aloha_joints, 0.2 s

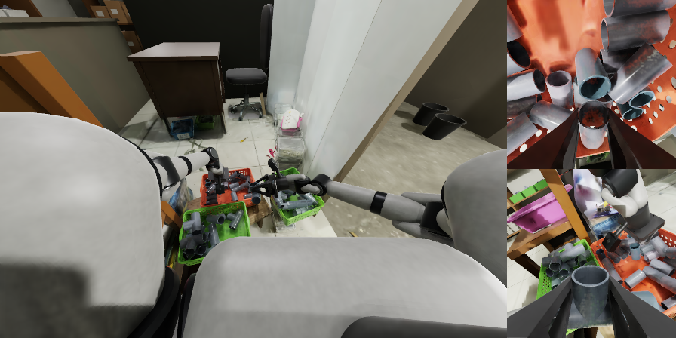R joints -25 46 -56 -104 46 5 -41, 421 50 218, 2 97 -25, 92 -11 -36, 38. L joints -44 24 -54 -50 -87 -39 -40, 568 254 72, 22 22 -95, -24 96 17, 29. Torso joints 200. Base. Camera 64 60 700, 69 -1 -72, 0 -100 1
[-0.769, 0.417, -0.944, -0.879, -1.514, -0.684, -0.702, 0.32, -0.433, 0.803, -0.978, -1.807, 0.806, 0.079, -0.710, 0.42, 0.200, 0.000, 0.000, 0.000]

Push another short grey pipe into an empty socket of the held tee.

[-0.773, 0.422, -0.948, -0.887, -1.510, -0.685, -0.706, 0.00, -0.433, 0.803, -0.978, -1.807, 0.806, 0.079, -0.710, 0.00, 0.200, 0.000, 0.000, 0.000]
